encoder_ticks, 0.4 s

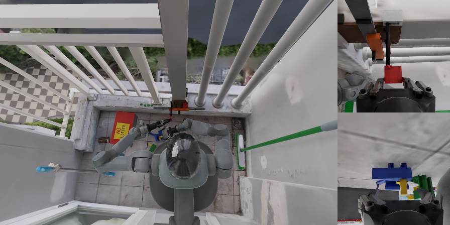R joints -20 80 -71 51 -149 -21 34, 256 200 65, -26 82 -51, -95 -30 1, 84. L joints 69 -29 8 -95 -111 28 46, 338 106 345, 38 -92 0, -1 -1 100, 39. Camera -11 6 1834, 26 7 -96, 4 -100 -7
1819,2959,1236,2626,351,1814,2431,84,2828,1723,2140,971,788,2371,2569,39

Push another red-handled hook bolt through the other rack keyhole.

1819,2959,1236,2626,351,1814,2431,84,2739,1713,2188,1006,761,2394,2546,0
